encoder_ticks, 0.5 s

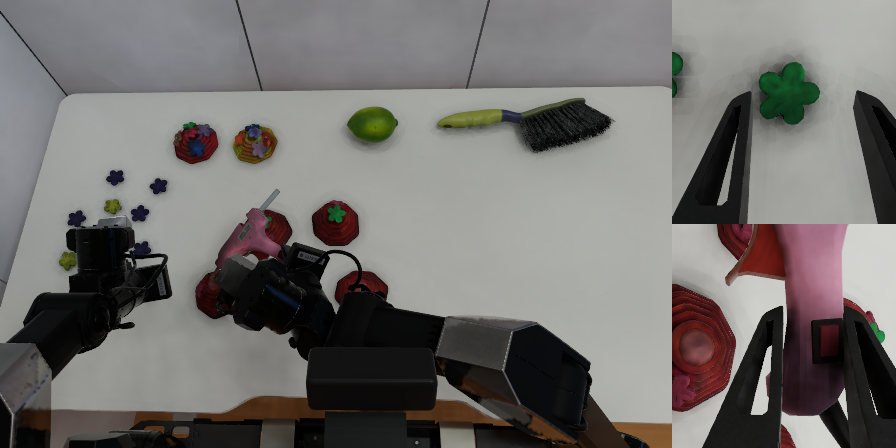R joints 71 122 -98 20 -36 -16, 262 118 133, 73 35 -58, 68 -45 58, 24. L joints 1 80 -36 14 4 -9, 260 344 53, 49 9 -87, 18 -98 0, 42. Camera -13 -1 846, 42 6 -91, 2 -100 -5
2861,3439,928,2280,1637,1864,24,2056,2958,1635,2202,2098,1946,42

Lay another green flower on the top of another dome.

2855,3452,915,2281,1643,1859,0,2072,2958,1655,2183,2094,1952,43
